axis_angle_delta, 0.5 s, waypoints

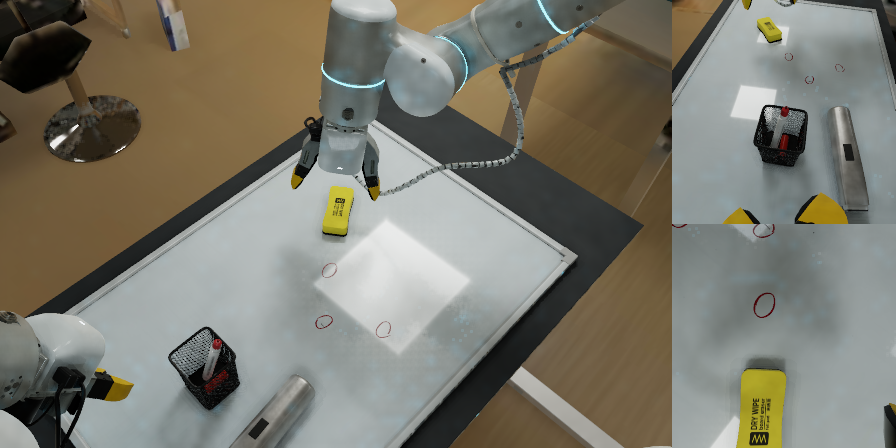R 852 -115 106, -4 22 -98, 78 62 11, 134. L 761 396 239, 5 -53 -85, -100 -9 0, 24. Camera 322 443 1018, 42 -44 -79, -73 -68 0

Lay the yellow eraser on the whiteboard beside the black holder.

right position: 1.3 -2.9 -2.8; rotation: -0.83 -0.08 -0.55 14.9; gripper: 13.4
left position: 0.0 0.0 0.0; gripper: 2.3
